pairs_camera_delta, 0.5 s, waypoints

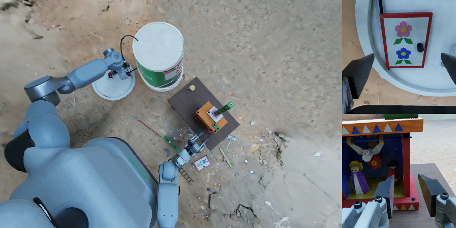R 202 109 980, 74 -62 26, 66 74 -11, 32. L -335 -297 1209, -13 -8 99, -86 50 -7, 82. Camera 1205, 0 -14 -99

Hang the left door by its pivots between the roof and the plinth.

R: position x=+0 y=+0 z=+0 rotation rx=+0.0 ry=+0.0 rz=+0.0 grip=+1 | L: position x=-4 y=-4 z=+41 rotation rx=+0.3 ry=-0.2 rz=+0.0 grip=+1
